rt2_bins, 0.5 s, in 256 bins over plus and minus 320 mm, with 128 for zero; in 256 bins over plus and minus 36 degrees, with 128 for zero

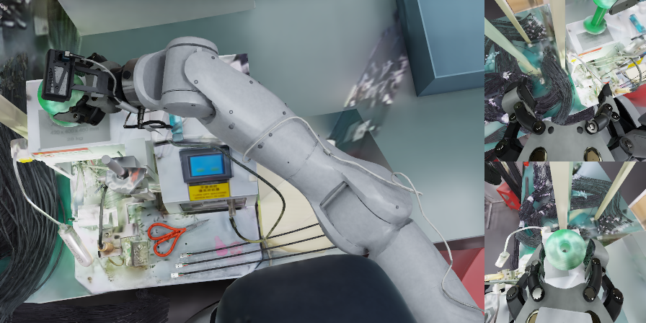R 518 279 361, 19 87 -45, 98 -20 1, 77. L 354 454 360, 76 -31 -57, -37 -93 1, 121. Camera 186 39 1286, 19 -3 -98, -16 -99 0

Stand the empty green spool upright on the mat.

0 126 117 133 127 128 124 128 128 128 128 128 128 128 0
